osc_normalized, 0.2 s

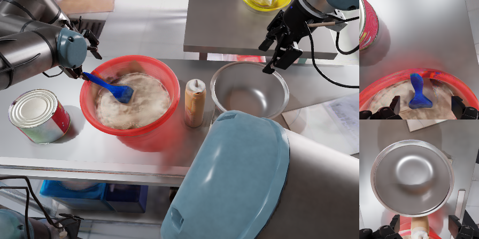R 438 -273 309, 0 34 -94, -100 0 0, 76. L 507 228 183, 12 -21 -97, 92 -33 18, 79. Camera -46 -83 781, 53 3 -85, 5 -100 -1

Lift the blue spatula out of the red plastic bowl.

[0.000, 0.000, 0.000, 0.000, 0.000, 0.000, -0.73, -0.019, -0.006, -0.053, 0.003, -0.011, 0.051, 0.10]
